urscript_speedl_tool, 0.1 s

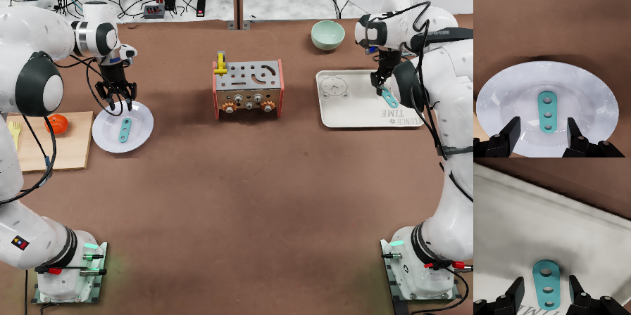R 553 1028 786, 18 91 -38, 92 -2 39, 57. L -435 969 681, -2 91 -41, 100 0 -6, 57. Camera 1049, -2 90 44, 100 2 0

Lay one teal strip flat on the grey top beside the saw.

speedl(in_tool([0.000, 0.000, 0.000, 0.00, 0.00, 0.00]), a=5) # right
rq_move(90) # right
speedl(in_tool([0.000, 0.000, 0.000, 0.00, 0.00, 0.00]), a=5) # left
rq_move(89) # left
